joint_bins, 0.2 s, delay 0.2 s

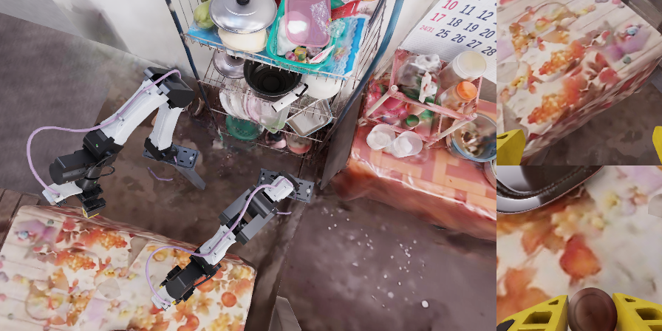R joints 149 122 71 15 3 -2, -472 59 -144, -67 46 -59, 53 85 7, 29. L joints 150 54 45 -31 0 0, -259 381 12, -67 39 -64, 51 86 0, 93. Camera -212 -145 868, 23 7 -97, 27 -96 0

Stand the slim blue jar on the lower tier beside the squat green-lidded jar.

128 127 128 128 128 128 0 128 128 128 128 128 128 255
